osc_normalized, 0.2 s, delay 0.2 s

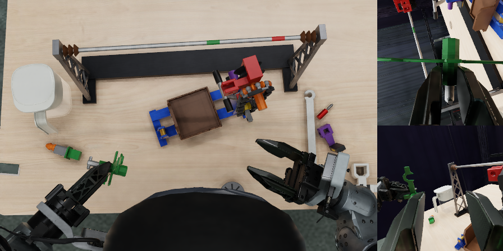R 178 -80 208, 39 88 27, 91 -32 -27, 38. L 161 149 174, 75 -62 -25, -6 32 -95, 14. Camera 109 20 821, 18 0 -98, 2 -100 0

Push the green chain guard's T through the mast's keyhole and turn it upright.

[0.000, 0.000, 0.000, 0.000, 0.000, 0.000, 0.05, 0.045, -0.164, 0.046, -0.054, -0.159, -0.120, 1.00]
